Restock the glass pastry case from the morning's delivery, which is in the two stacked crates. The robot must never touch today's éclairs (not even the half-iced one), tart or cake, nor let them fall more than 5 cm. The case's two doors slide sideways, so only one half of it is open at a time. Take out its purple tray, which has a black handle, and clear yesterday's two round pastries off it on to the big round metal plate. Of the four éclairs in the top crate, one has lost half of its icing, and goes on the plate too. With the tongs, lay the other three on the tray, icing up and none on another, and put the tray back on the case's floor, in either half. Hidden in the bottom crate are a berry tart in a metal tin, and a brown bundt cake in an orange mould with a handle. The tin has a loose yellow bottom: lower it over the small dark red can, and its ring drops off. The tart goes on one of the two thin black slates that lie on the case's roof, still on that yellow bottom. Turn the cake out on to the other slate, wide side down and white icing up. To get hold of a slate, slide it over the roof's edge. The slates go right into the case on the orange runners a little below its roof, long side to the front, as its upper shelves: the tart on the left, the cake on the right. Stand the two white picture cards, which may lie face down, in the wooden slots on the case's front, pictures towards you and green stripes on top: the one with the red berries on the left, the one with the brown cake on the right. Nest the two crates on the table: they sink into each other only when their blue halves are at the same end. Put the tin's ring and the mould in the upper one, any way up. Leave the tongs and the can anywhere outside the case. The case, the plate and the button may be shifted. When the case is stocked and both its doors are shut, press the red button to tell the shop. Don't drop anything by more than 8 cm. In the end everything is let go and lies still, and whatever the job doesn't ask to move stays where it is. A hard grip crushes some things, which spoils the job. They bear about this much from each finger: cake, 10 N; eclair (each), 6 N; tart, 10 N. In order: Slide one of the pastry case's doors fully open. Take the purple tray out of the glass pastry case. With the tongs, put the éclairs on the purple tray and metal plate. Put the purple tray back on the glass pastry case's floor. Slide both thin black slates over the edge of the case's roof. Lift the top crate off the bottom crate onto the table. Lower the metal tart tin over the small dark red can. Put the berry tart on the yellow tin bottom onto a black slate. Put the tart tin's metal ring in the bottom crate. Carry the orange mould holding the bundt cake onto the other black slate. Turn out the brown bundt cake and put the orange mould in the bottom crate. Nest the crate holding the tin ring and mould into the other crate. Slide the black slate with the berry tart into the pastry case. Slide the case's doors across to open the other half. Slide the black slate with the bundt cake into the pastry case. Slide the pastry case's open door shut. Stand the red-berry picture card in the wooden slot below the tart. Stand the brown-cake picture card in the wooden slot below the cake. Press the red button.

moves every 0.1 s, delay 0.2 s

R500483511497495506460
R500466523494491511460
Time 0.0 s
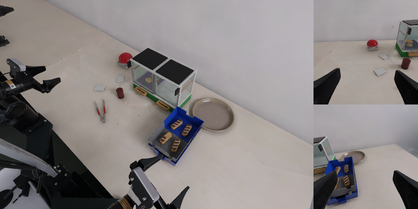C551 R509625288575521563563509423093 L384630393556526579579510440100

R503453537493489514460
R507450545492489514466
R508457552492491513478
R509462556492492511491
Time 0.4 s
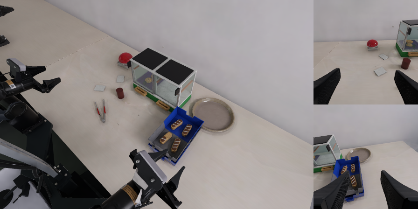C551 R510613297564535569570513429042 L384630393556526579579510440100

R509472551492496507500
R508479546493497504500
R505484543494498503500
R504487543494498502500
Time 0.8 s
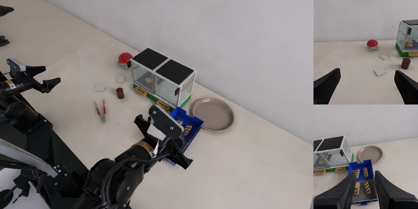C551 R512603314553547570573515434033 L384630393556526579579510440100

R502489544495498502500
R501491545495499502500
R501494530497499501500
R499497530497500500500
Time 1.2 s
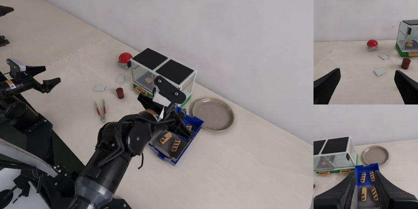C551 R512600330549555568575513435033 L384630393556526579579510440100

R497497534497499500500
R496497542496499500500
R494499544496499500500
R492501544496500499500
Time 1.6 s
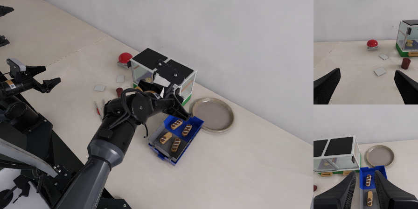C551 R511600340548558566575512435033 L384630393556526579579510440100

R491502544497500499500
R490503543
R488505542498500498500
R486506541
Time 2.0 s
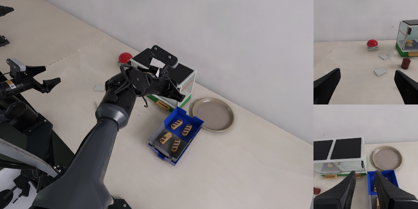C551 R507602356547561564576509436033 L384630393556526579579510440100

R485507540498500498500
R483508540
R482508539498500497500
R480510537499501497500
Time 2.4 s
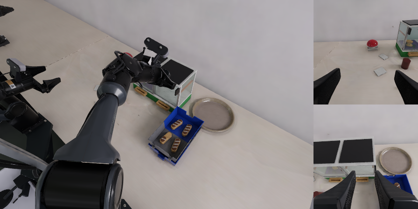C551 R502605368547562564577507436033 L384630393556526579579510440100

R480511536499501497500
R479512535500501497500
R477513533500500496500
R476514532501500496500
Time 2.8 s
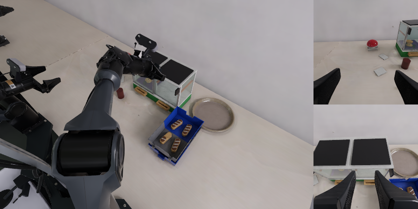C551 R495610380547562563577505437033 L384630393556526579579510440100

R475514531501501496500
R474514530501501497500
R473515528501501497500
R473516526502501496500
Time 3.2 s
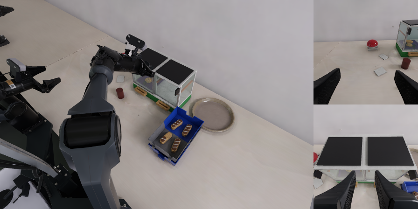C551 R486617390549561563578503437033 L384630393556526579579510440100

R472517525502501496500
R471517523503500496500
R473515520503500496500
R474515518503501496500
